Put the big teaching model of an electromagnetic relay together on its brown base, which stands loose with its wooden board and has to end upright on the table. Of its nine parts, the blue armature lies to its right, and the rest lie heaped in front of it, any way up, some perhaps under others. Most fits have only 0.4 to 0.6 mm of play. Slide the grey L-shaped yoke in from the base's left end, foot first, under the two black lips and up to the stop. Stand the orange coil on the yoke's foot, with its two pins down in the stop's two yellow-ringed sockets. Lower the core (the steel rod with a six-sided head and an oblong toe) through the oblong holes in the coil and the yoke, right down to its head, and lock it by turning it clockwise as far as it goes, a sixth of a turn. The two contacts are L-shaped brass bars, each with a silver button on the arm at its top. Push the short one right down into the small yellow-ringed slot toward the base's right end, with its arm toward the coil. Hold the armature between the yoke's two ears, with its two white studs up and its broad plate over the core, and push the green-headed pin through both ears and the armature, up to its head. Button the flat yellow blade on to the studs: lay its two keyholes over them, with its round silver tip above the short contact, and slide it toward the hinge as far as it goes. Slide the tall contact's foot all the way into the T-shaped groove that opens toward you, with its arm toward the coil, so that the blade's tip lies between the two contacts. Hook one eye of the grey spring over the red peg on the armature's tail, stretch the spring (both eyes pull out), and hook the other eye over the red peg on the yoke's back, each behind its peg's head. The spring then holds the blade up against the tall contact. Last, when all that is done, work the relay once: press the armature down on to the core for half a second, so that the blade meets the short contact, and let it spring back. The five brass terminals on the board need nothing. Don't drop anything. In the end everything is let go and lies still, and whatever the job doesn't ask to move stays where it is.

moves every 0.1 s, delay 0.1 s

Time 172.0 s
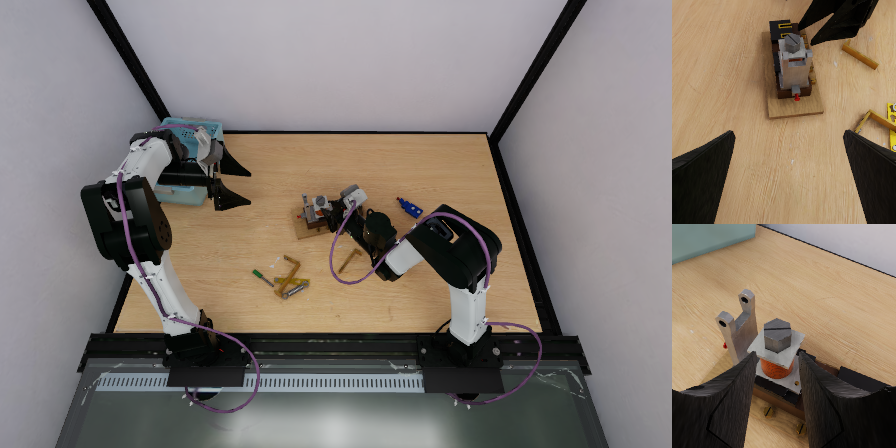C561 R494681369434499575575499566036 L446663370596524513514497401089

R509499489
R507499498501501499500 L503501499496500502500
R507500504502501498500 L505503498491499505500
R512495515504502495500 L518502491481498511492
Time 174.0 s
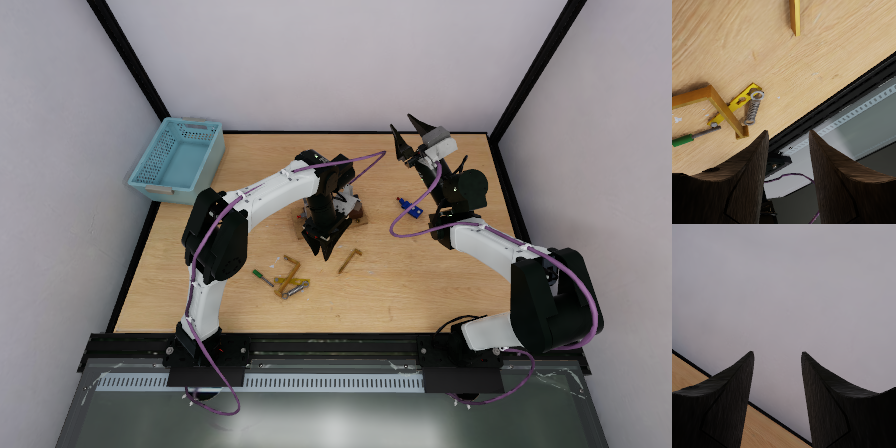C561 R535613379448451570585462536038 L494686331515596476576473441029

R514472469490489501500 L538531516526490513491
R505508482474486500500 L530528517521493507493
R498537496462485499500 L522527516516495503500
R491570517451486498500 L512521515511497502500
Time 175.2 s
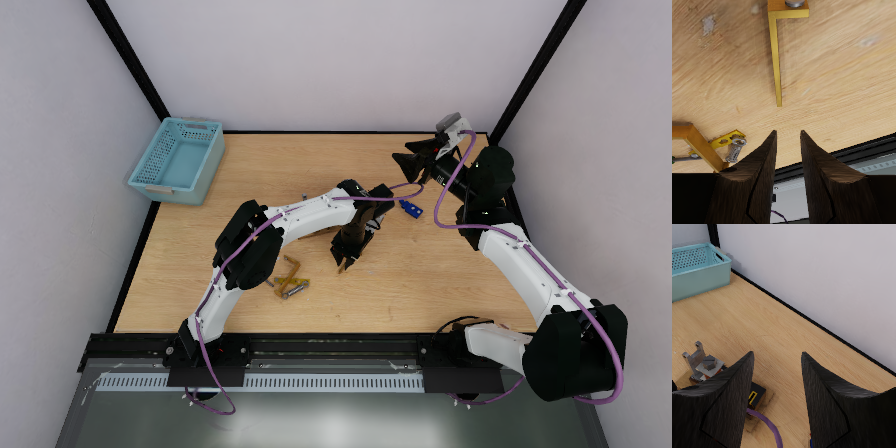C561 R535628372432494573573493568039 L506698331502600497582497443018

R504511509492502501500 L498507505503500502500
R504511509492502501500 L498505502
R504510510493502501500
R504509508494502501500
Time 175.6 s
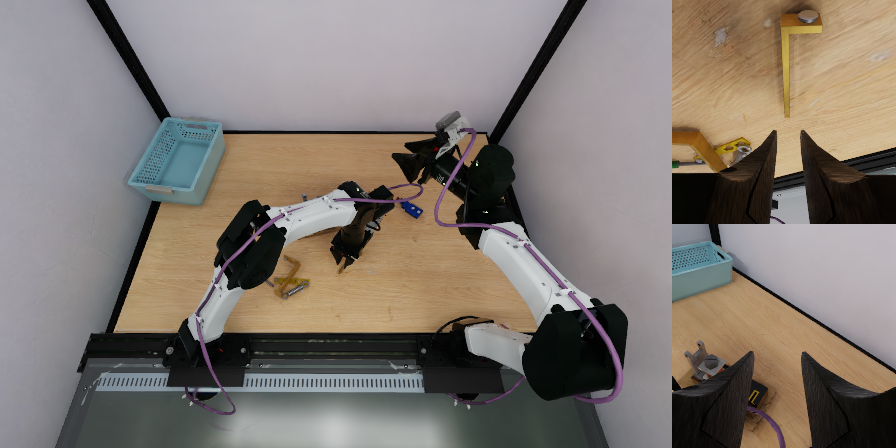C561 R535628372431495573573494568039 L505700333500600500582500443018

R503508506495501501500
R502504502
hold
hold
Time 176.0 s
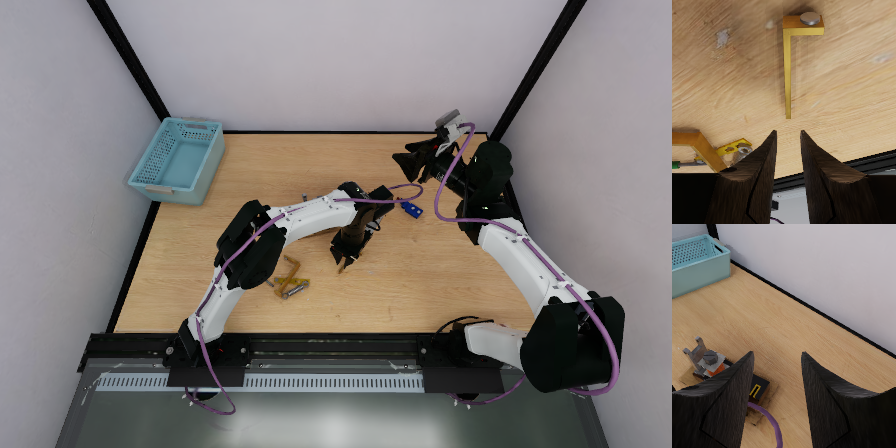C561 R536631374432499574574499568039 L505701333500600501582501443018

R500498500
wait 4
L501502501
L502505501501500499500
L503512502
L503518501
L503520502
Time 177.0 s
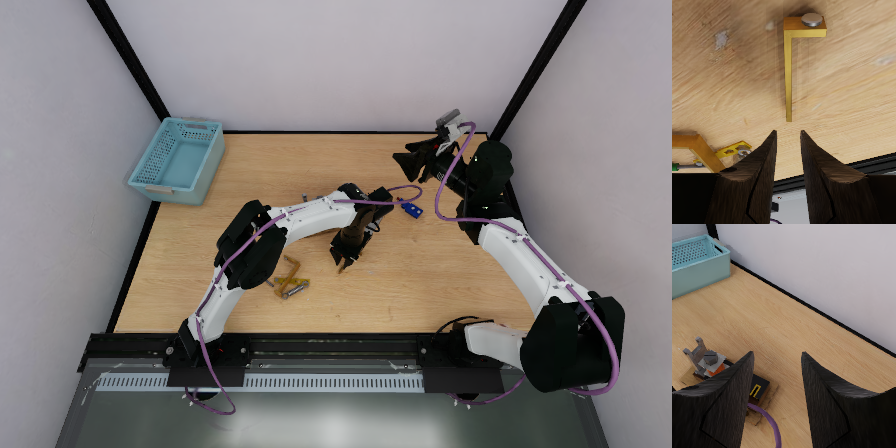C561 R536631374433499574574499567039 L505702333500600501582501443018

L502523502500499499500
L501521501
L501518501499499500500
L502512500
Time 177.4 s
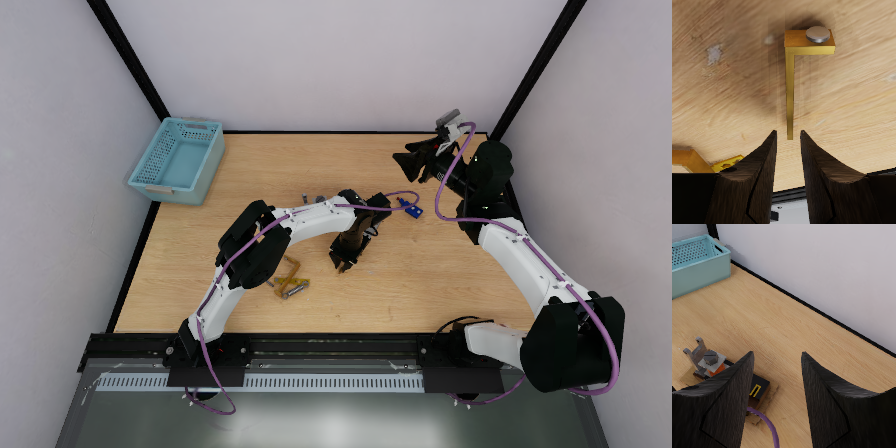C561 R536631374432499574574499568039 L504707332500600501582501443018

L503508501
L502506500
L502505500
L501505500
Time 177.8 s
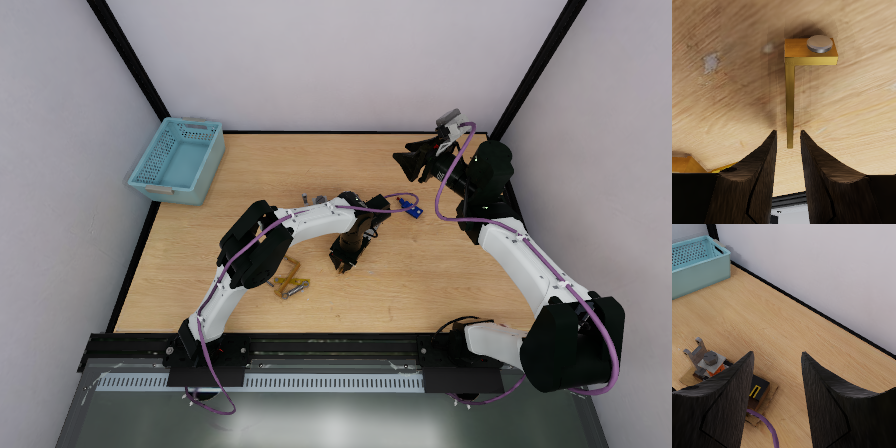C561 R536631374432499574574499568039 L505709333500600501582501443018

L501504500
L501504500
L501504500
L501503500500500501482
L500502500500500501482
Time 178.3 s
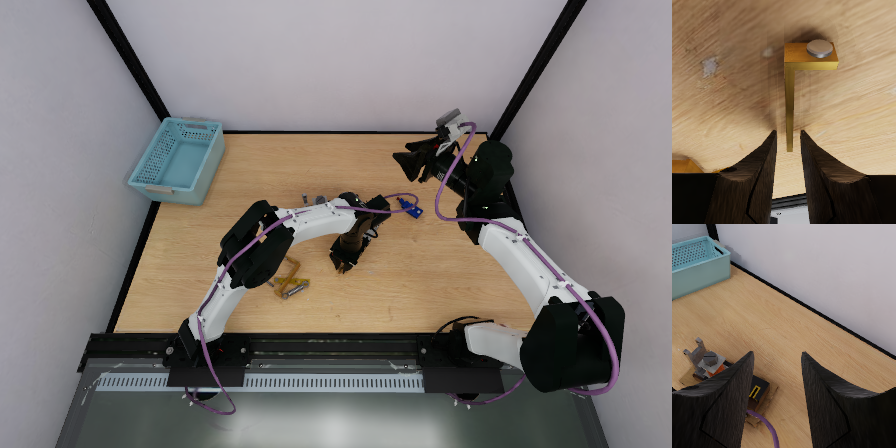C561 R536631374432499574574499568039 L505710333500600501583501444014

L501499500500500501490
hold
hold
hold
L500497500
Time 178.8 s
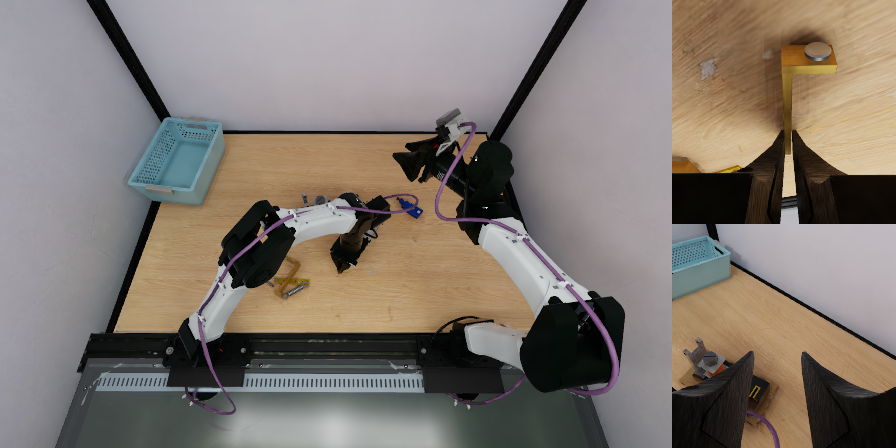C561 R536631374432499574574499568039 L505710333499600500583501444005

L500496500
L497488498
L494480497499500501496
L495470498
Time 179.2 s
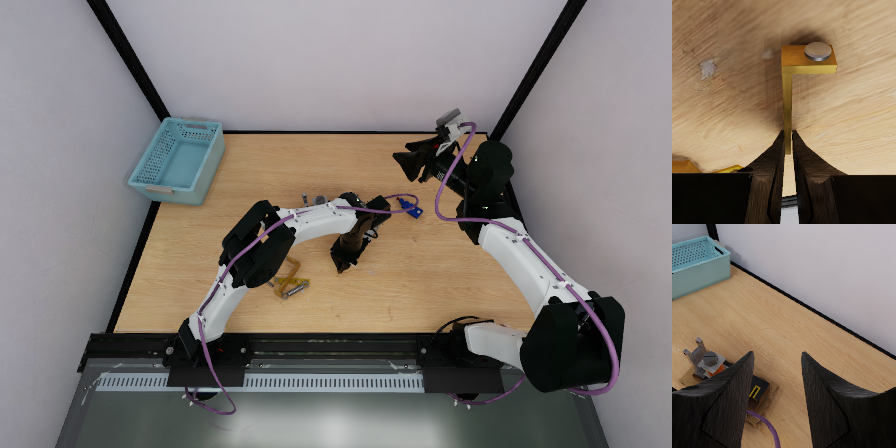C561 R536631374432499574574499568039 L505710333499600500583501444005

L497461499
L503461503
L506465505503500496496
L504473503503500496496
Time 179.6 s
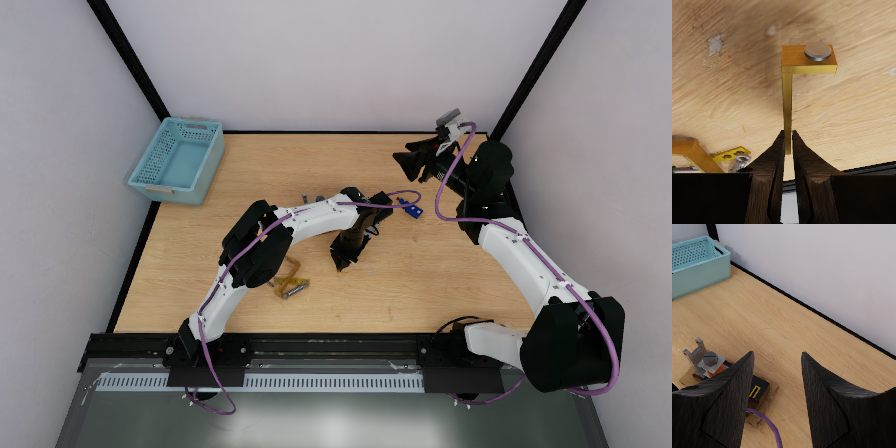C561 R536631374432499574574499568039 L504705332497600499583502444005

L501480501502500497496
L500481500502500497496
L501481501502500497496
L502481501502500497496
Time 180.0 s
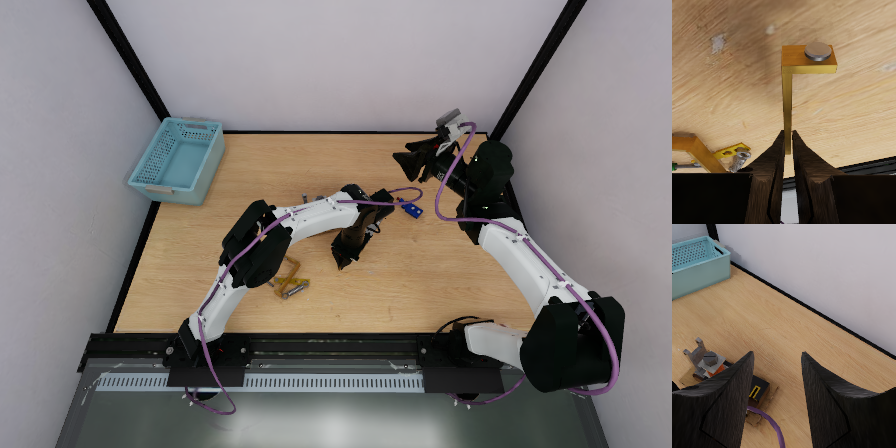C561 R536631374432499574574499568039 L505704333497600499583502444005

L502481501502500497496
L503482502503500496496
L504483503503500496496
L503487503502500497496
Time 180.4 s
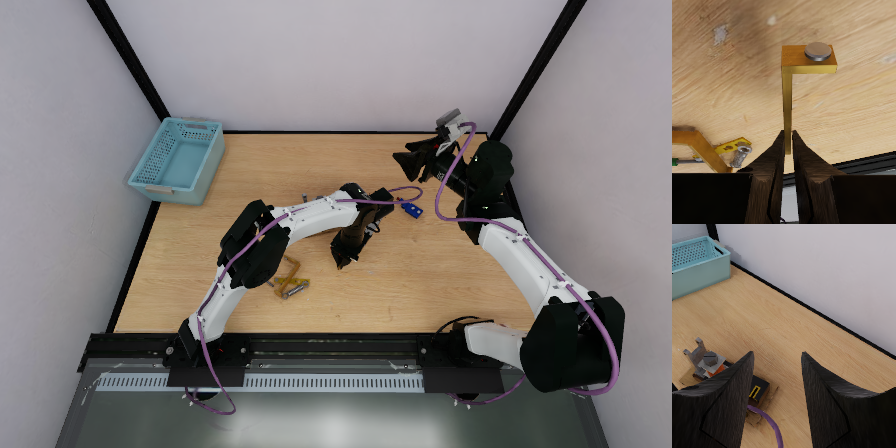C561 R536631374432499574574499568039 L504701332498600499583501444005

L502495501
L500503500
L498506499
L498506499
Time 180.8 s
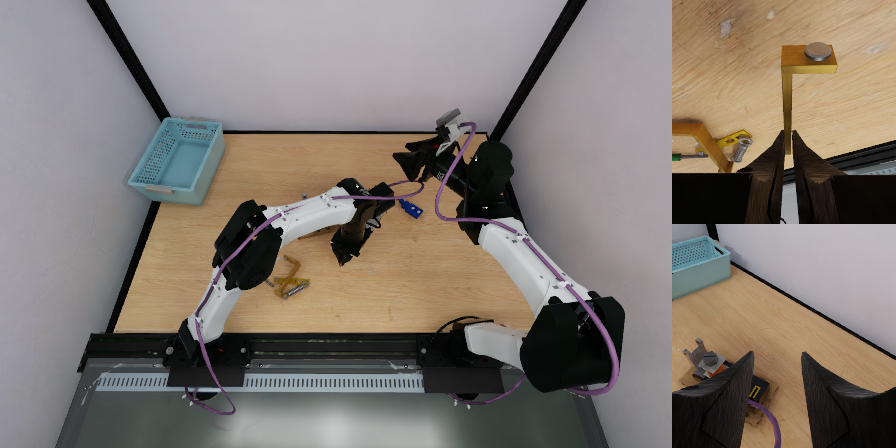C561 R536631374432499574574499568039 L505697333500600501583500444005

L498506500
L498506499
L498506499
L498506500
L498506500
L499506500
R500500500 L500498505500503497496
R500499499 L502490510501506493496
L502473524503512482496
L503457536505518471496
R495503494499497499500 L503439542508524460496
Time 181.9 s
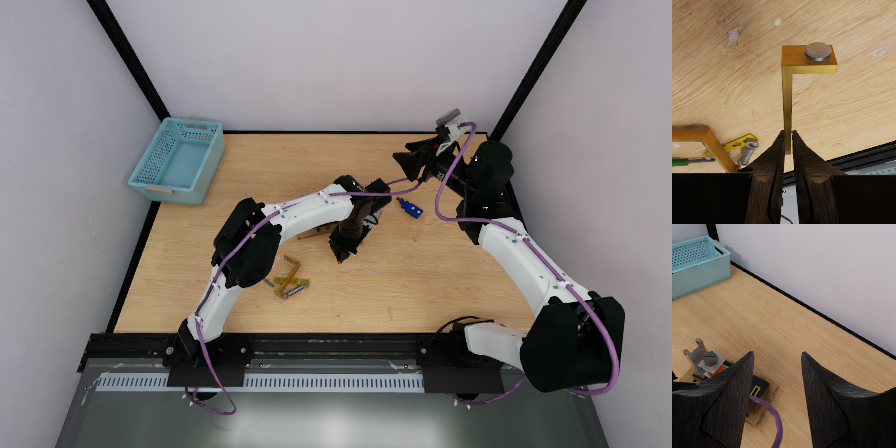C561 R536631374432499574574499568039 L504697336505600499581496441005

R490508489497494499500 L504424544512529452496
R479519476492488497495 L509424535514534449496
R472530463488483496495 L513431524514538449496
R464540447484477495490 L517443511514540451496
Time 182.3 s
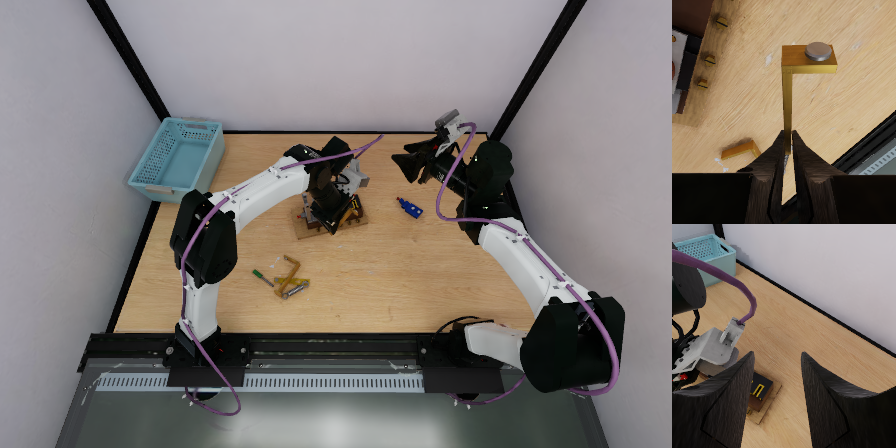C561 R534632373429500571571500571036 L500680350541591502563473427005

R459546434482472494494 L518451502514541452496
R461548427481470494490 L517454492514541452496
R464547424480470494494 L516451487516540452496
R469542432483474495491 L514451480518538452496
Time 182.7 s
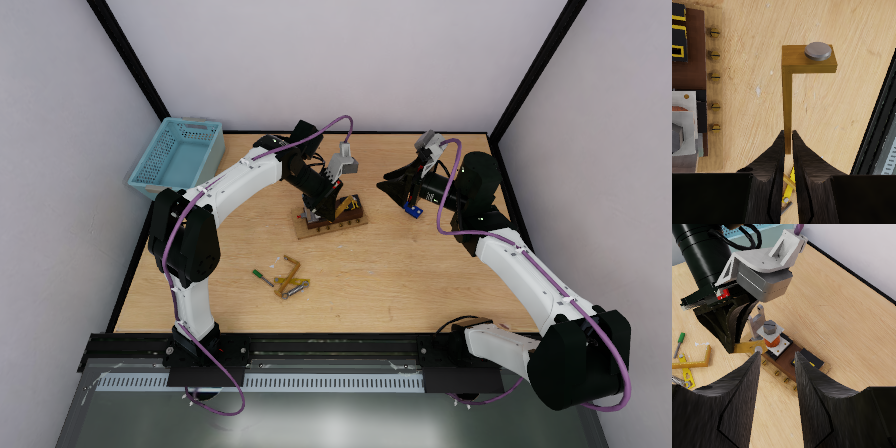C561 R524641357415511552552508585026 L500672353571570489526460412005

R472535441485478496494 L513453473519536453496
R475528458489485497500 L510461466517531458496
R478522472492490497500 L507467463515527464496
R484518482494493498500 L505474467511519473496
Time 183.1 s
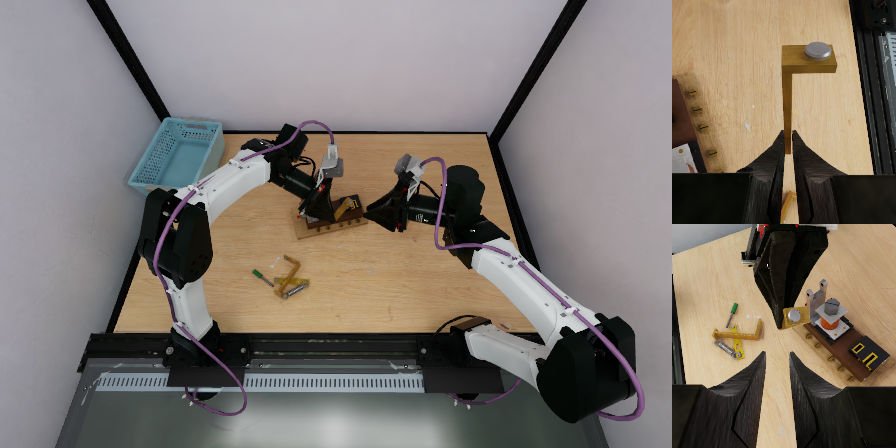C561 R515648343407518533535516592019 L500667347585546473488467406005

R489516488495496498500 L505477473507514480496
R494516493495498498500 L505478481504509485496
R495516494495498498500 L505478486503506487496
R496514495496499498500 L504479488502505489496
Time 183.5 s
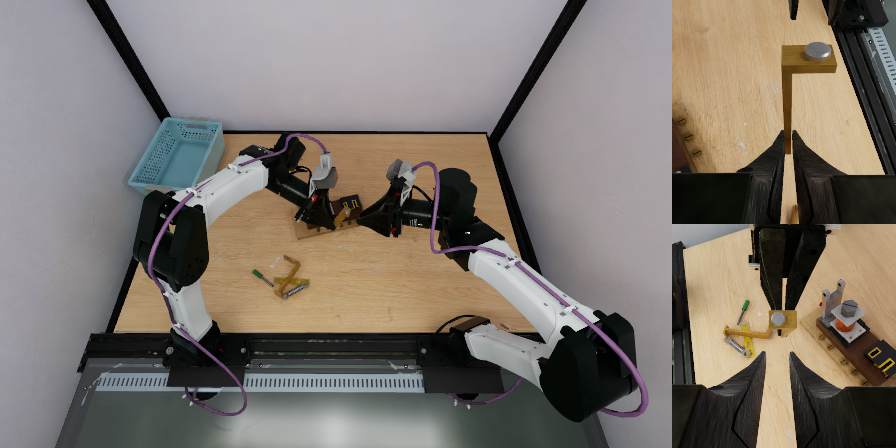C561 R512649340406518528532517593019 L500666342586537466474475407005

R496513495496499498500 L504480488501504490496
R497512495496499498500 L505479490502504490496
R497512495496499498500 L505479490501504490496
R498511495496499498500 L504481491501503491496
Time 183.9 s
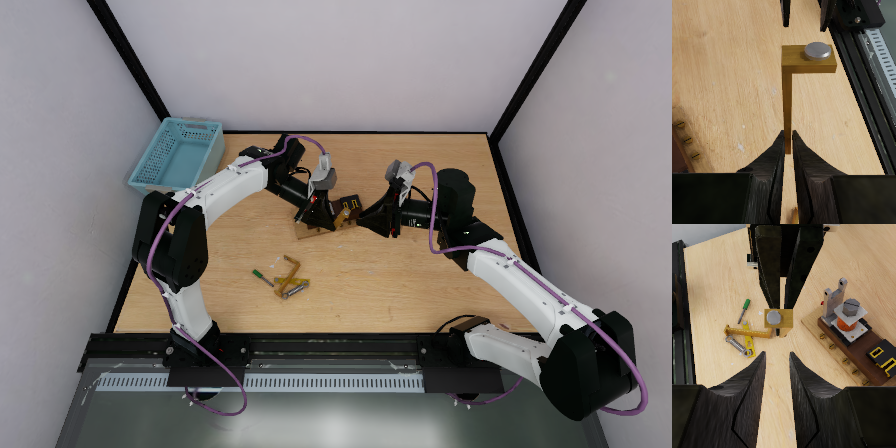C561 R512649340406519528531517593019 L501665341587536465473476407005

R499509497497500499500 L504486494501503493496
R500506498 L503493496500502496496
R500503499 L502498499
hold
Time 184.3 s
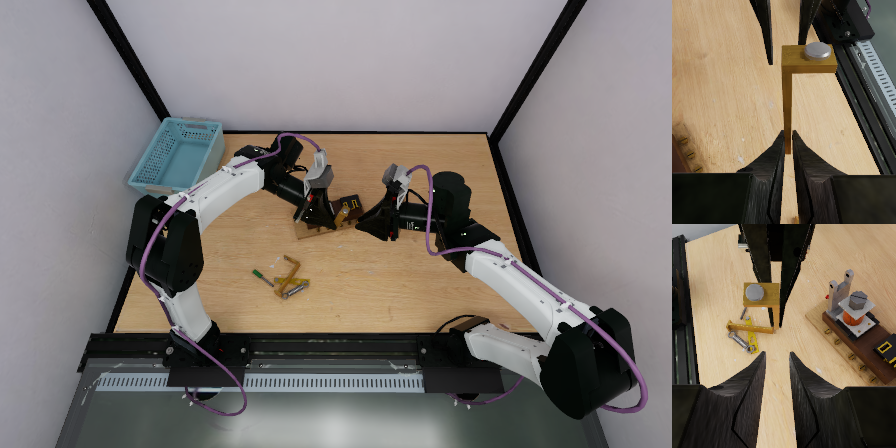C561 R511652339406521527531519593019 L501661340588530464469479407005

L501502501
L501502501
L501503501
L501503501
L501503501
L500502501
L500502502
L500502502
L500502502
L500502502
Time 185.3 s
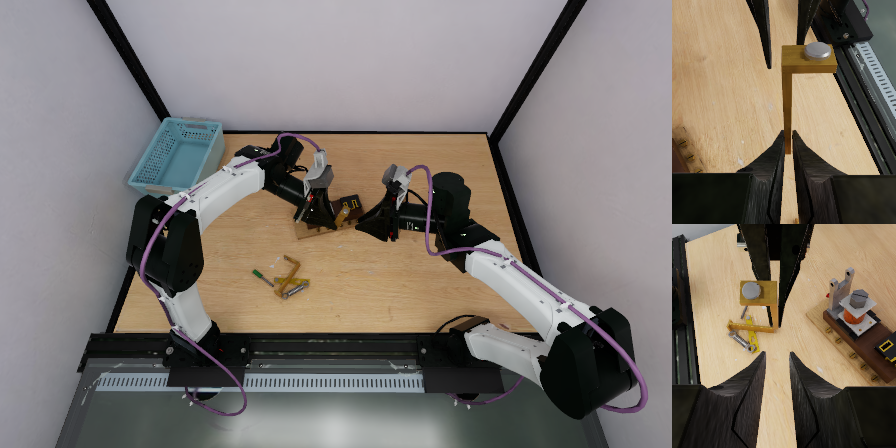C561 R511652339406521527531520593019 L501660339588529463468479407005

hold
hold
hold
hold
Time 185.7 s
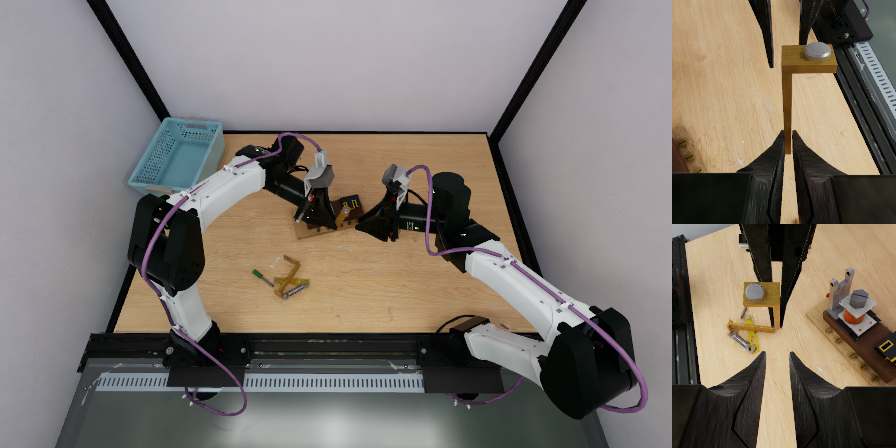C561 R511652339406521527531520593019 L502661340588529463469479407005

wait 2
R498498502
R496498503
R489498506500501500500
R484497509
R480495511
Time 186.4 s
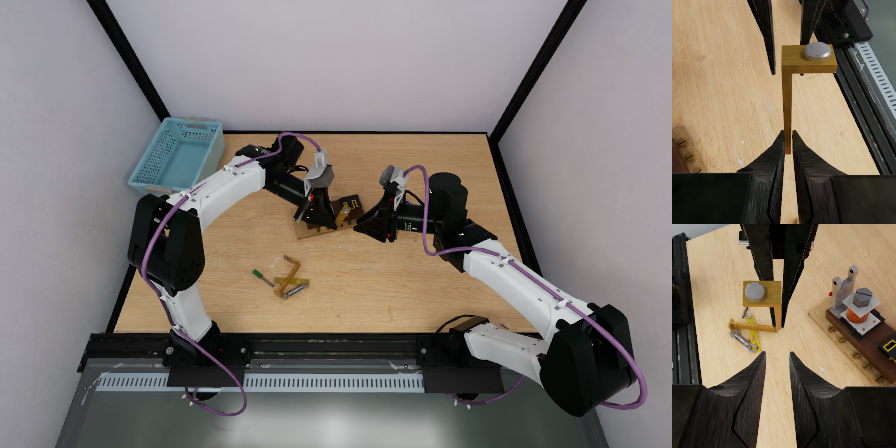C561 R510654338406523526531522593019 L502660340588529463468479407005

R479493512503502502500
R483491511504502502500
R486491510503501502500
R491490509503501502500
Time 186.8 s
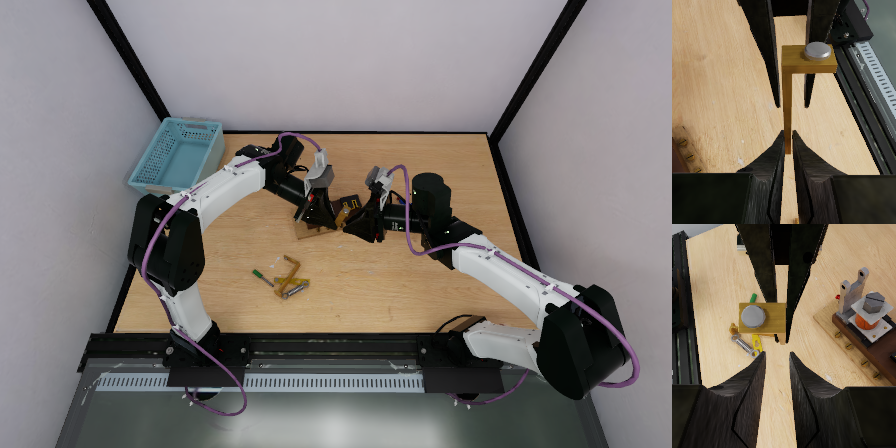C561 R504656339406524525530523592019 L501661340588529463469479407005

R494489508503501502500
R496489506504501502500
R497489505504501502500
R497489506504501502500
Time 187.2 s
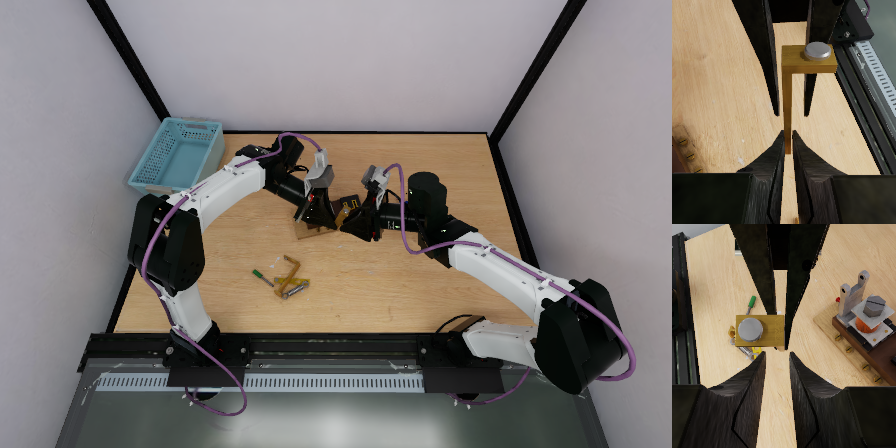C561 R503656340406524525531523592019 L501661340588530464469479407005

R498490506503501502500
R498490505503500502500
R498491504503500502500
R499494503
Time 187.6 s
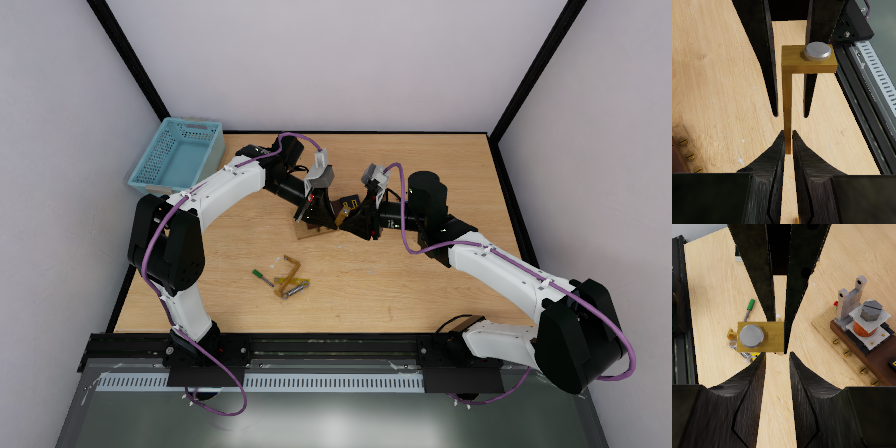C561 R502655341406523526531522593019 L501661340588530464469479407005

R499497502
hold
hold
R501501500499500500482
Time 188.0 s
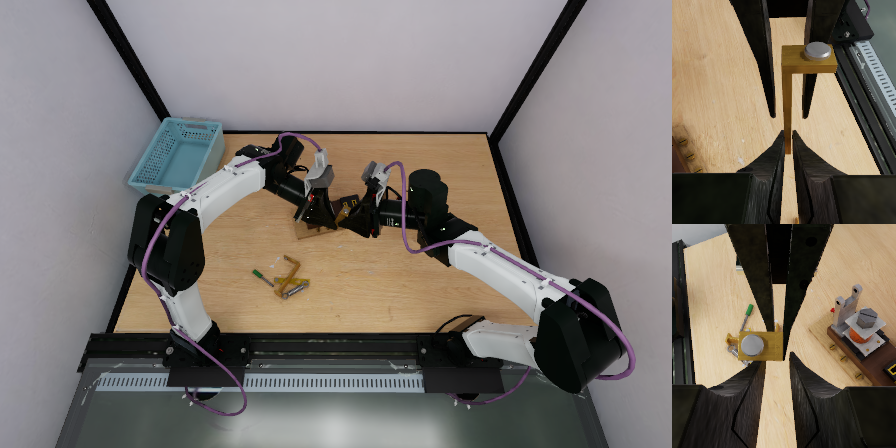C561 R502653341406521526531520593019 L501661340588530464469479407005

R501501500499500500482
R501501500499500500490
hold
hold
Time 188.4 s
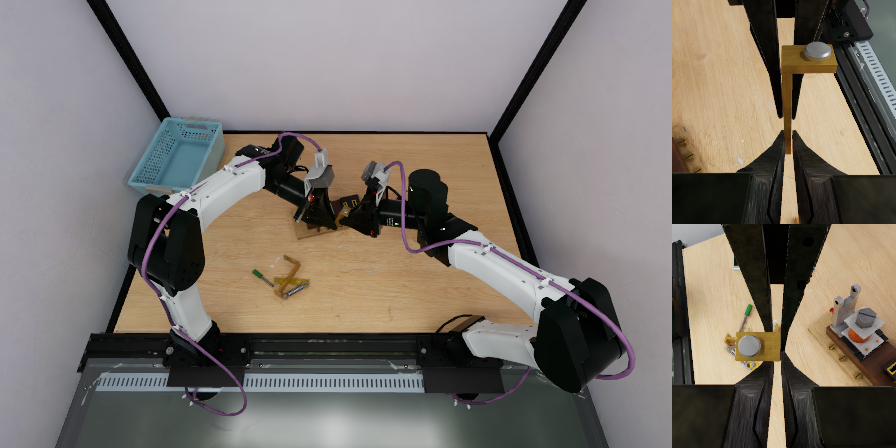C561 R502654342406521527531520593005 L501661340588530463469479407005

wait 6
R500500498
R499500498
R499500498
hold
hold
L500500500500500500514
L500500500500500500513
L496500499499500500511
L493500498
R502500503 L485498498498501501500
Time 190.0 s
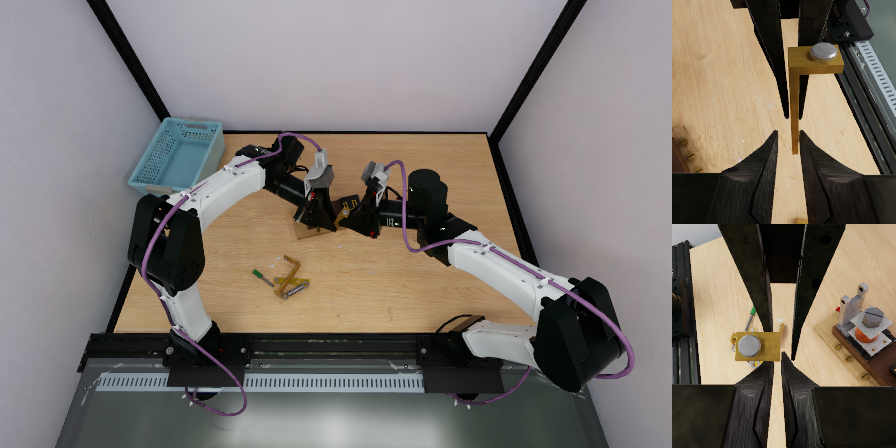C561 R502654341405521524529523593005 L501661340588530463468479407016

R501500503 L479495497497502502500
R501500503 L475493502496501502500
R501500502 L475494504495500501500
R501500502 L481497503495499501500
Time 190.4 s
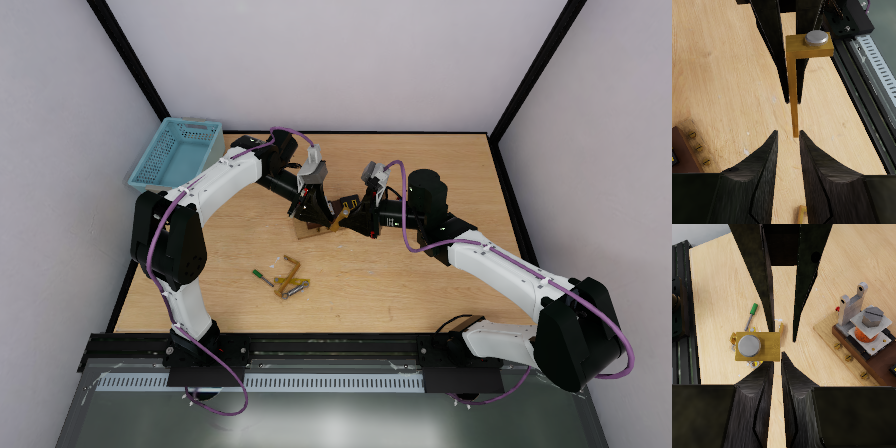C561 R502654341405521525529523593005 L498659342588530463468482407016

R501500502 L487498500495499501500
R502500513502507499496 L490501499497499500500
R503499523503513498496 L490504501500499499500
R505501545502525496496 L480508515503495496500
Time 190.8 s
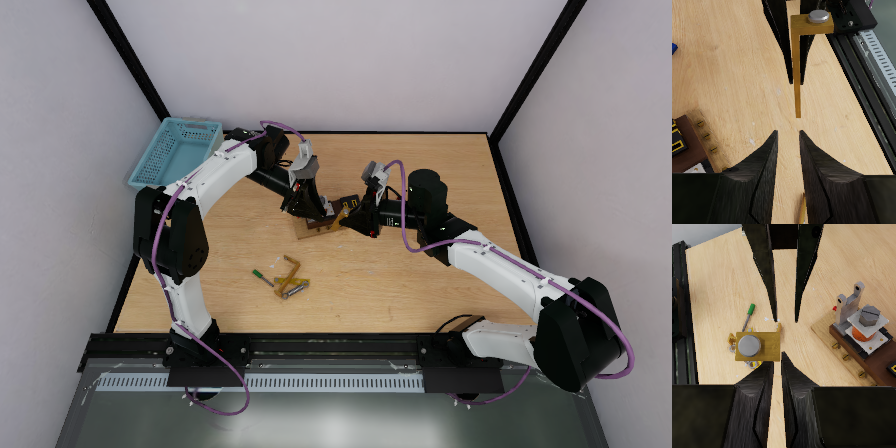C561 R502654341406522526531522592005 L494658345588531465468483407016

R507501564501535495496 L470512526505492495500
R508506573499541493496 L459509539507487493500
R510511573497544492496 L453505547507483492500
R511518563496543491496 L452496551509482491505
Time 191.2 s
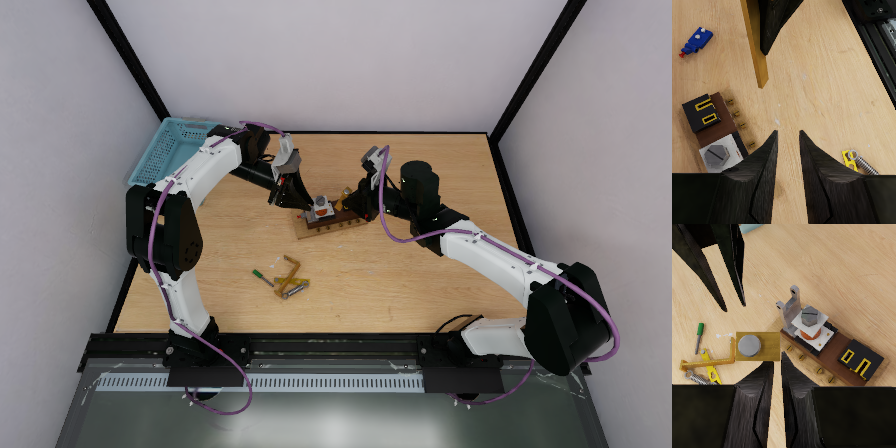C561 R504656359420528554559518579005 L484659355592531477478494403016

R512524554495541490496 L454486554511482490505
R512531542494537489496 L457479555511483490506
R512535534494534488496 L460473559512484490500
R510537524495530488496 L472475560509487491500
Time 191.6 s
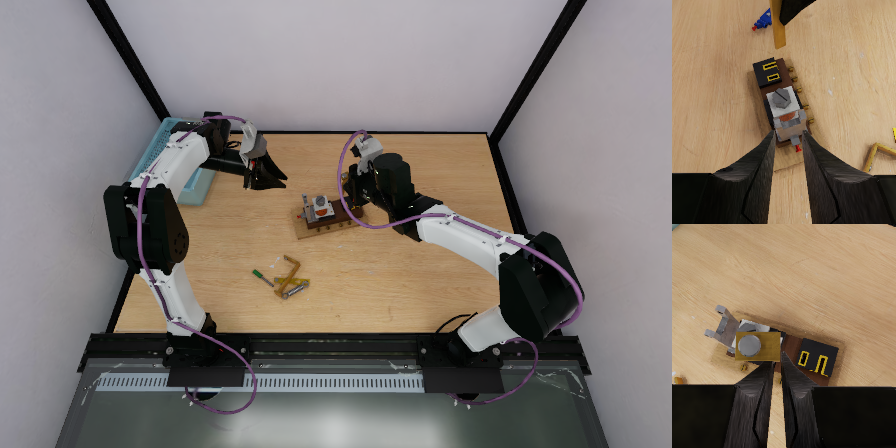C561 R505664374448539576584512552005 L468657373596528501498509400022

R508536518496527488496 L482481559505490492500
R504531511498520490496 L510500546498497493500
R501527508500515493496 L533515534492502495500
R500521505501510496496 L553530514486507497506
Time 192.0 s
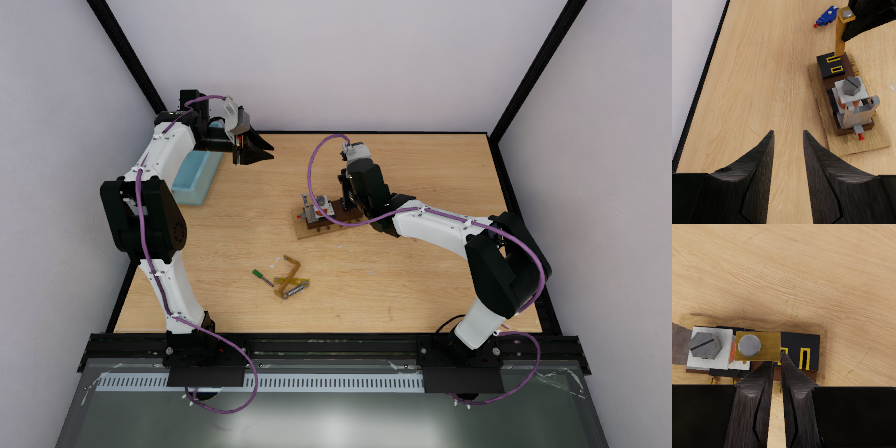C561 R506675379469549582594503534005 L460652390596523514510519402022

R498517504502506499496 L566535501484511499506
R497511503502504501496 L563535491485511500506
R496508502503503502496 L554533488486509502500
R497506500502503502496 L535525489490505502500
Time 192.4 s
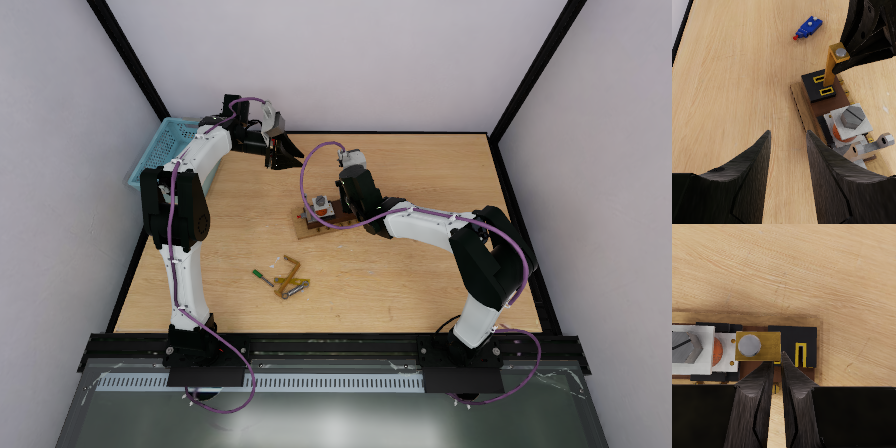C561 R507682380477552582596498529005 L479663393597523501499507400028

R497506499502502502496 L521517493493503502500
R498506498 L509508497495500502500
R498506498 L503506499496499501500
R498506497 L500505500496499501500
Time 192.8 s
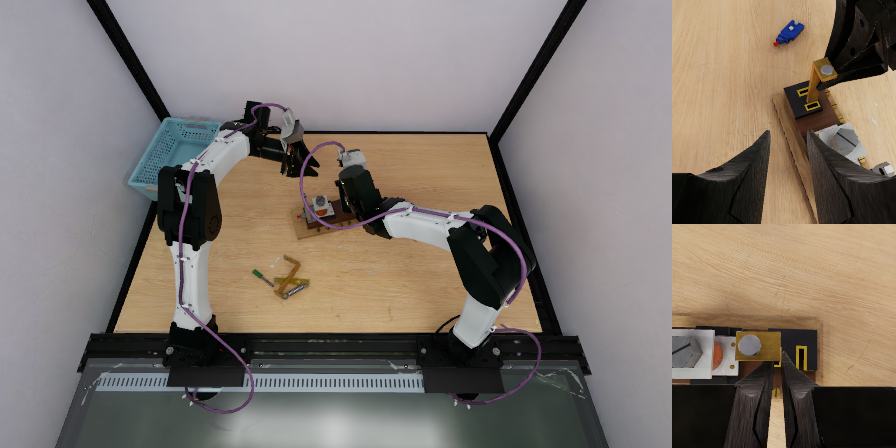C561 R507682380477551583596498528005 L489669389597523493492500400029

R498507497 L499505500497499501500
R499507497 L499506499497499501500
R499507497 L500505499497499501500
R499504498 L499505499497499501500
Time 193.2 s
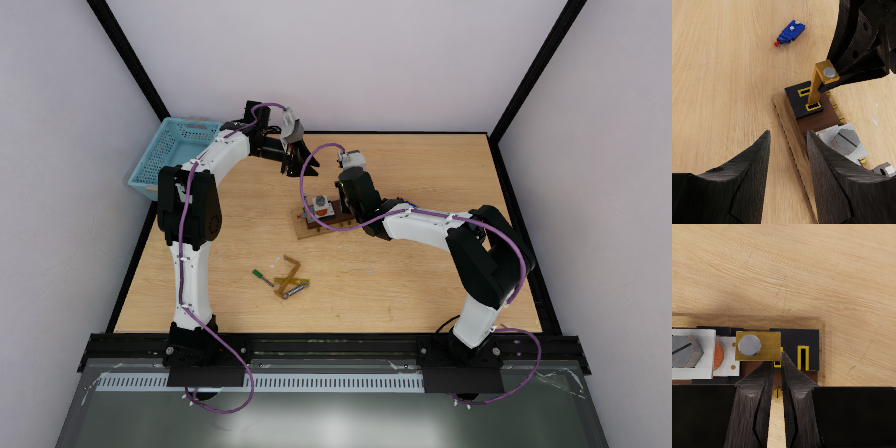C561 R507683380477551583596499527005 L489668390597523493493500400029

L499505499497499501500
R500498501 L499505499
L500505499
L500504499
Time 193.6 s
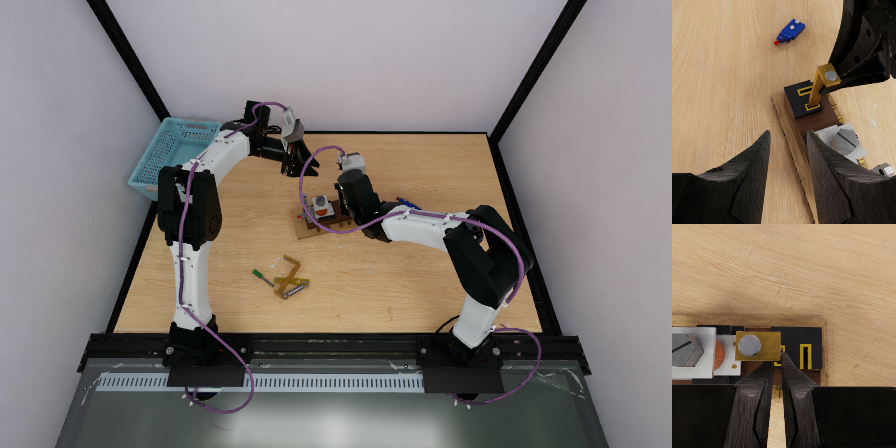C561 R506684380477550584596499527005 L489669390597524493494498400029

L500504499
L499503499
L500502499
hold
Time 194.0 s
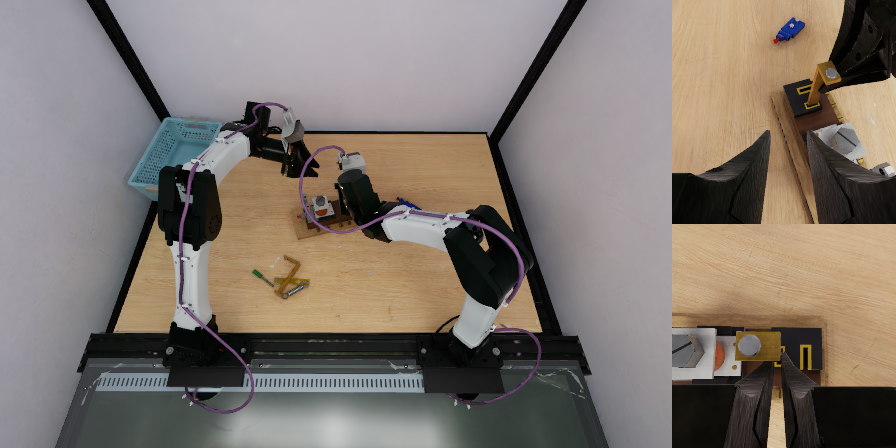C561 R506684380477550584596499527005 L489670390597524493494497400029

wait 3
R501501500
R502502499499501499496
R503504499499501498496
R503504499
R503505499
R503505499
R502505499
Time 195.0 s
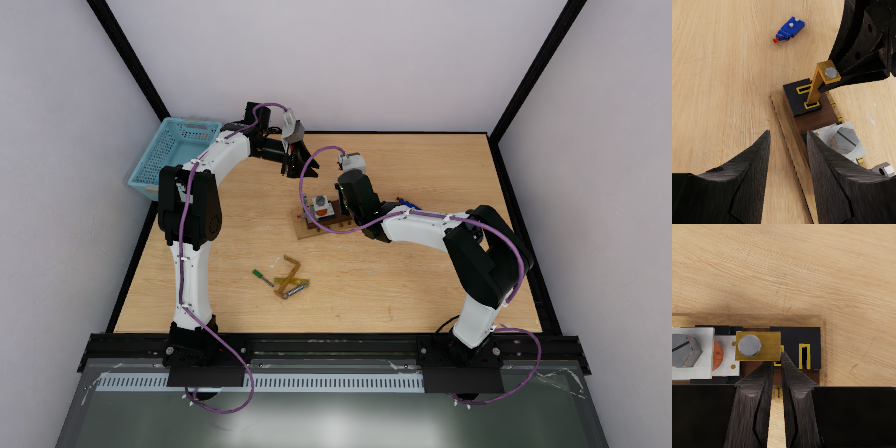C561 R507684380478550584597499526005 L489670390597524493494497400029

R502504499
R502503499
R502503499
R501503499
R501503499
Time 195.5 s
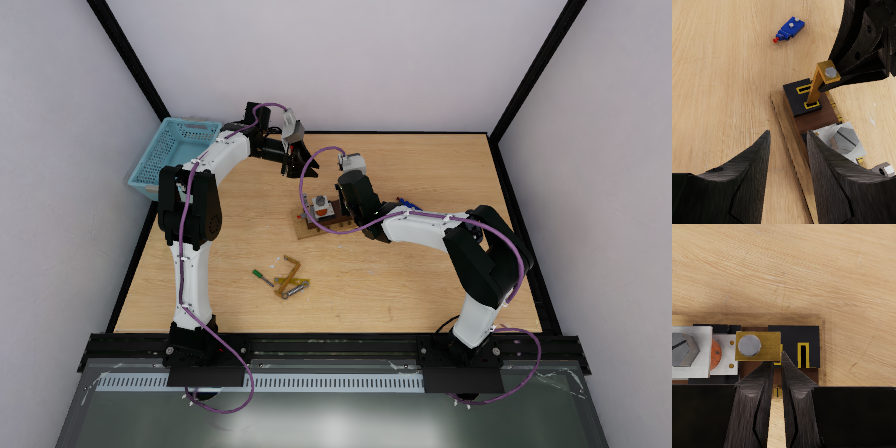C561 R507685379479550584597498526005 L489670390597524493494497400029

R501503499
R501502499
R500502499
hold
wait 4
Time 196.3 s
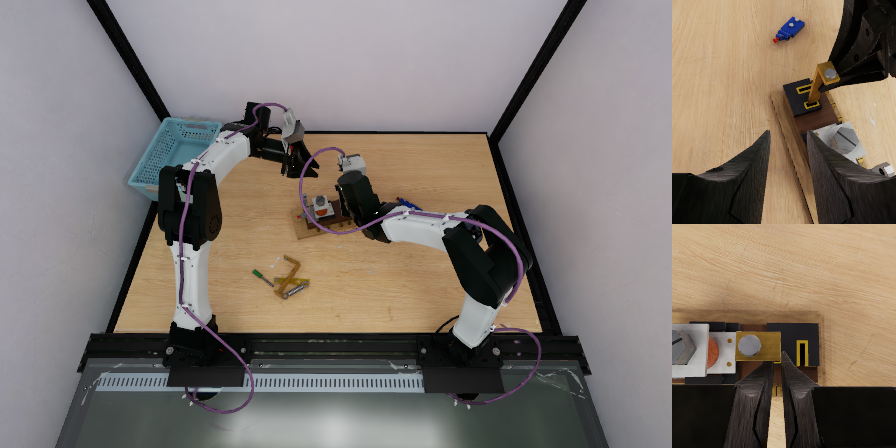C561 R507685379479551583597498526005 L489670390597524493494497400029

hold
R500500500
R500501500
R500502500500500499496
R501503501
R500504501
R499503500
R498502500500499501496
R497501499
